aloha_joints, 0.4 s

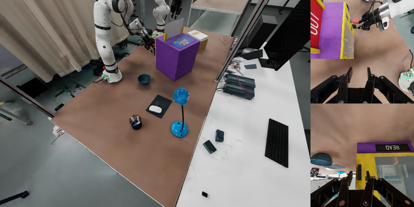R joints 55 16 32 -127 -61 102 -35, 226 -87 182, 76 -29 -59, 36 93 1, 43. L joints -25 -25 -11 -127 -22 104 82, 313 207 430, -11 -27 -96, -93 36 0, 45. Camera 856 -1144 861, -29 51 -81, 87 49 -1
[-0.429, -0.443, -0.185, -2.209, -0.379, 1.821, 1.437, 0.50, 0.956, 0.283, 0.550, -2.220, -1.064, 1.785, -0.604, 0.48]

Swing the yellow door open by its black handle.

[-0.429, -0.443, -0.185, -2.209, -0.379, 1.821, 1.437, 0.50, 0.957, 0.314, 0.525, -2.226, -1.102, 1.784, -0.582, 0.49]
